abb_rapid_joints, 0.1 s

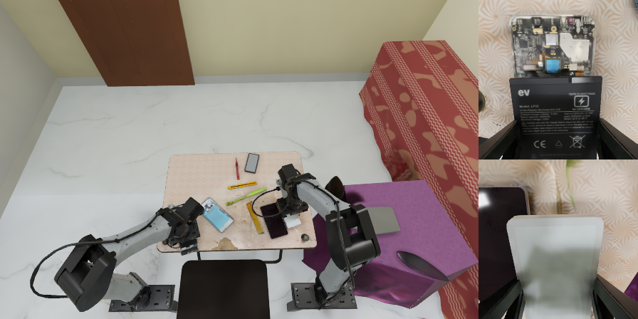R joints 17 100 63 -52 0 1, 288 -222 52, 2 0 -100, 27 -96 1, 56. L joints -38 84 43 -42 -8 -55, 209 177 40, 17 4 -98, 30 -95 1, 62. Camera -81 -35 983, 55 1 -83, -1 -100 -1
T_ROB_R: MoveAbsJ [17.2,99.6,62.9,-52.2,0.3,1.1], vmax, fine, tool0;
T_ROB_R: g_MoveTo 56.4;
T_ROB_L: MoveAbsJ [-37.8,84.5,43.5,-42.4,-8.0,-55.0], vmax, fine, tool0;
T_ROB_L: g_MoveTo 61.5;

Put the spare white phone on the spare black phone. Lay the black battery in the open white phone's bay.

T_ROB_R: MoveAbsJ [25.3,101.3,62.1,-49.9,0.2,9.7], vmax, fine, tool0;
T_ROB_R: g_MoveTo 43.3;
T_ROB_L: MoveAbsJ [-37.7,86.6,40.7,-38.0,-7.7,-53.5], vmax, fine, tool0;
T_ROB_L: g_MoveTo 51.1;
